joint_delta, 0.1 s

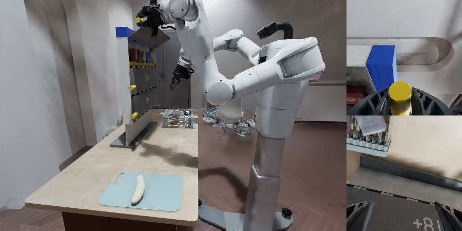R joints 50 -42 -61 -90 -54 -47 6, 542 -287 307, 42 10 -90, -28 96 -3, 66. L joints 25 -91 -94 -95 -118 14 74, 610 90 636, 87 -50 -1, 1 0 100, 20. Camera 317 903 447, 17 -95 -27, -98 -17 0

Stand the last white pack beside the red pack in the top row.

R486476443542432500384501 L500500500500500500500496
